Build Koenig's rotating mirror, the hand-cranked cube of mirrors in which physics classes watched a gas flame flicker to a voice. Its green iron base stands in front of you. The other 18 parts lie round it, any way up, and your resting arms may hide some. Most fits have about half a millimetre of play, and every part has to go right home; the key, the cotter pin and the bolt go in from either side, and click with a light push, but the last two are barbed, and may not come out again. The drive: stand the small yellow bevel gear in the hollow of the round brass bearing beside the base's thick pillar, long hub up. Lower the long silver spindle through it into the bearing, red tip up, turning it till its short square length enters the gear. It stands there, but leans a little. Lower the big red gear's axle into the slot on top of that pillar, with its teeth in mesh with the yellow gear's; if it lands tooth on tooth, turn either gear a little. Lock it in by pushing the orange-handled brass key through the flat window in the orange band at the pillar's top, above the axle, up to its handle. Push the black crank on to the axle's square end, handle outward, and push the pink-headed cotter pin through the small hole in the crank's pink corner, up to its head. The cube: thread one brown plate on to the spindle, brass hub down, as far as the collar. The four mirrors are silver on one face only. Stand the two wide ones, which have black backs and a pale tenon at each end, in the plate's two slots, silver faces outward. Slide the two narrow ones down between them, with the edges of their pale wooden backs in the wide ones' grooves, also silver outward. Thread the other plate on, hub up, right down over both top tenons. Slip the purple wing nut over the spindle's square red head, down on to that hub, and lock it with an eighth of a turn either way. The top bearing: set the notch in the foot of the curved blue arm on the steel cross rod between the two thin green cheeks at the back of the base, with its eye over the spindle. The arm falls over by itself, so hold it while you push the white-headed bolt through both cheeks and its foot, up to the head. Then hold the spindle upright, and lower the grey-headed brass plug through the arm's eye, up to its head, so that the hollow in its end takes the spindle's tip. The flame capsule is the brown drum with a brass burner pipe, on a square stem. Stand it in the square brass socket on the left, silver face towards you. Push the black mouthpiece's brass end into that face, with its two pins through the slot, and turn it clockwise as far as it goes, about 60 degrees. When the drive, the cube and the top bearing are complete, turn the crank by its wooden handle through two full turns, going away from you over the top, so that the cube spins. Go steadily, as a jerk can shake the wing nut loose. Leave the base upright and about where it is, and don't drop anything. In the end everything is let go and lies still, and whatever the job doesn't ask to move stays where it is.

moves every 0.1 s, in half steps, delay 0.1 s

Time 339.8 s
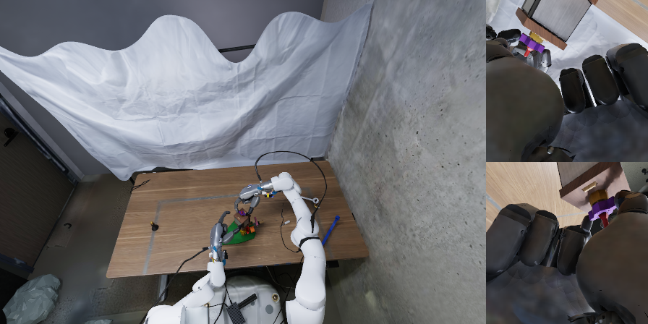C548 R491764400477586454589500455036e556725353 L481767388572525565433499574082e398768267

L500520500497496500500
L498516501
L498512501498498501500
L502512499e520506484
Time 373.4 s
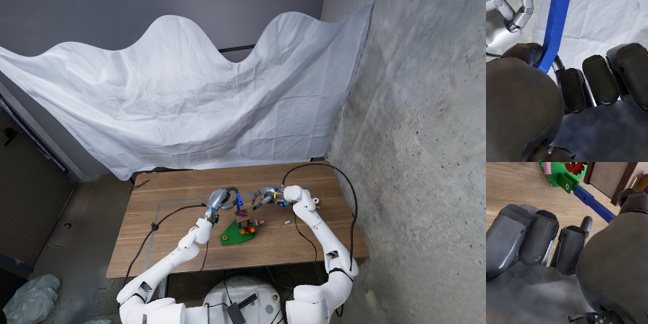C548 R507766411449571452508448415043e591741325 L486747416578548540470473592012e385752301

R497500505
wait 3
L500504500
L500508500
L500512500
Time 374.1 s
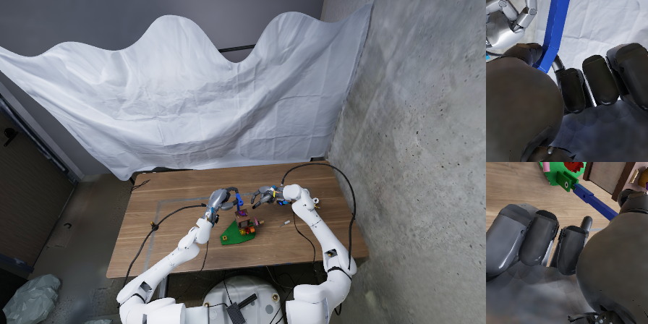C548 R506766412448570451508447415043e590741326 L486747416578548540470473592012e385752301

L500512500
L500510500
L500510500
L498512501
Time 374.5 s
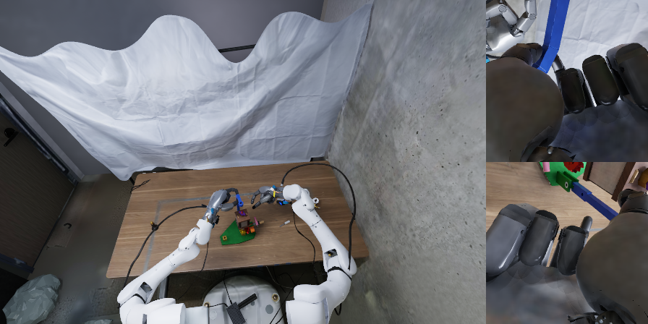C548 R506766412448570451508447415043e590741326 L486749416578548540470473592012e385752301

L498512501
L498514501
L500516500
L500514500
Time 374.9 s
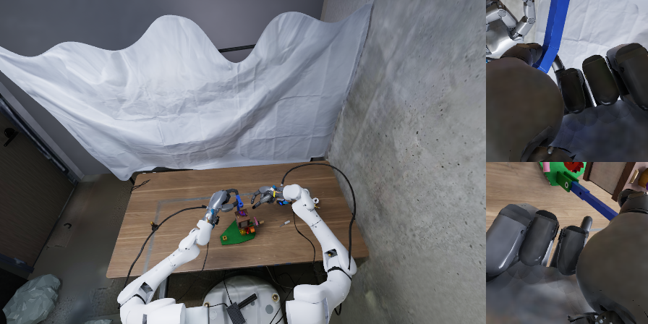C548 R506766412448570451508447415043e590741326 L486751416578548540470473591012e385752300

L500514500
L498514501
L500514500
L500514500
